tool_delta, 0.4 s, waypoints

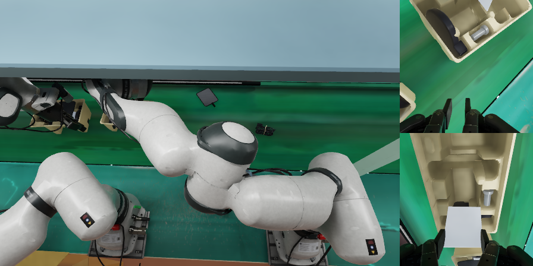R -367 751 544, -44 89 5, -15 -2 -99, 54. L -513 787 438, 35 94 -1, 69 -27 -67, 23. Camera 931, -2 89 46, 100 3 0

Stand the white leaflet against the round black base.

R477496521499473494460 L500500500500500500501
